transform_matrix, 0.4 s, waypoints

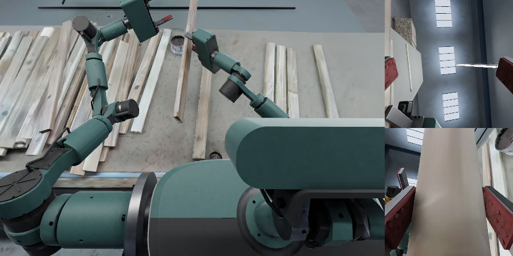R 629 114 277, 77 61 -17, 2 -30 -95, 49. L 688 203 377, 40 -90 18, -8 16 98, 80. Camera -2 105 759, 45 0 -89, 0 -100 0
right matrix: 0.636 0.025 0.771 0.629 -0.732 -0.298 0.613 0.114 0.245 -0.954 -0.171 0.277; gripper: 0.049
left matrix: 0.912 -0.082 0.401 0.688 0.409 0.161 -0.898 0.203 0.009 0.983 0.181 0.377; gripper: 0.080

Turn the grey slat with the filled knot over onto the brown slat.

right matrix: 0.691 -0.040 0.722 0.590 -0.460 -0.795 0.396 0.125 0.558 -0.606 -0.568 0.150; gripper: 0.006
left matrix: 0.917 -0.072 0.393 0.687 0.399 0.152 -0.904 0.197 0.006 0.986 0.168 0.372
